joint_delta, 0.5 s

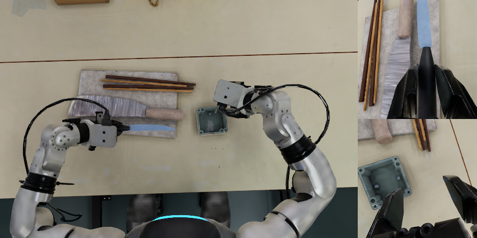R joints -58 -59 38 -2 10 27 65, 336 -116 107, 30 48 -82, 94 -1 34, 53. L joints -21 70 -16 -2 -15 -7 -65, 265 162 69, 21 -65 -73, -94 6 -33, 20. Camera 148 4 850, 18 0 -98, -1 -100 0

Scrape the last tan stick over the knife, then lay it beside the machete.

R516483482494513485504501 L463427445641588379508480
